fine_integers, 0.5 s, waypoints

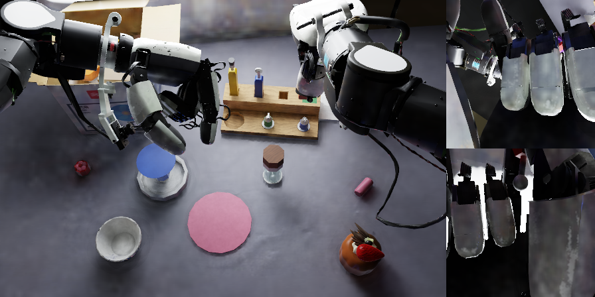R 552 -78 145, 9 56 -82, -100 6 -7, 11, tips 40 89 65, 43 52 70, 22 73 5, 37 71 -9, 48 71 -25. L 421 72 200, -80 -55 23, 47 -82 -34, 23, tips 45 -95 69, 44 -46 72, 22 -72 11, 34 -72 -3, 47 -70 -18. Camera 136 -7 712, 47 7 -88, 1 -100 -8
55161,-7845,14492,-18088,18864,4948,1148,4039,8907,6536,4264,5190,7022,2210,7346,471,3674,7141,-909,4832,7052,-2535,42130,7217,20027,16234,8440,-23062,2289,4473,-9542,6920,4412,-4643,7169,2195,-7228,1088,3444,-7171,-326,4705,-7011,-1819

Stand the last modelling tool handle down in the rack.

58476,-5693,11877,-17902,19839,4842,120,4041,8917,6538,4265,5180,7026,2210,7346,471,3674,7141,-909,4828,7050,-2540,42122,7201,20019,16230,8445,-23068,2884,4475,-9484,6904,4412,-4660,7163,2194,-7228,1088,3441,-7170,-329,4704,-7011,-1820
